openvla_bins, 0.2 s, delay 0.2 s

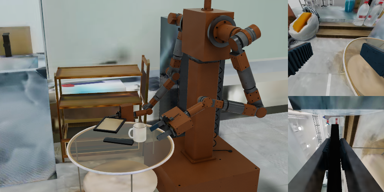R -226 151 2235, -92 14 -37, 0 94 35, 13. L 57 172 1550, -86 49 -13, -33 -34 88, 88. Camera 921, 0 -94 -34

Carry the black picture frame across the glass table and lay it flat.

130 106 117 129 134 130 0 108 118 162 163 137 134 234
